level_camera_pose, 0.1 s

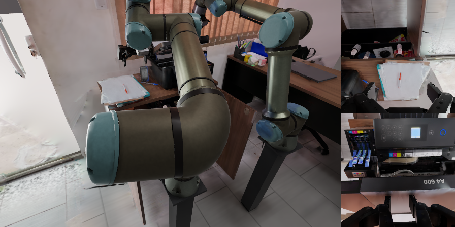R 132 309 1276, -19 90 38, -89 0 -46, 35. L -158 306 799, -20 87 45, -91 0 -42, 88. Camera 944, 0 59 81, 100 0 0
R533577569481590538411500454035 L461577450480587545409500458088

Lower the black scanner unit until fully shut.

R534580567481591538411500454035
